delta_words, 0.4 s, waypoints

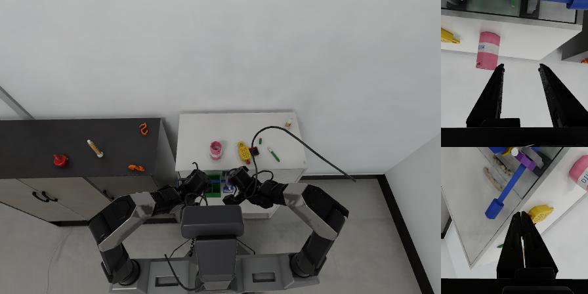R 93 895 374, -13 81 58, -58 -54 61, 4. L -90 866 387, 8 67 74, -99 13 0, 41. Camera 958, 1 86 52, 100 -1 0

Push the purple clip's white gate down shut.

R left 34 down 15 near 9 ccw 11 tipright 14 close 1 L left 56 up 15 away 26 tipnear 4 ccw 13 tipright 1 close 5
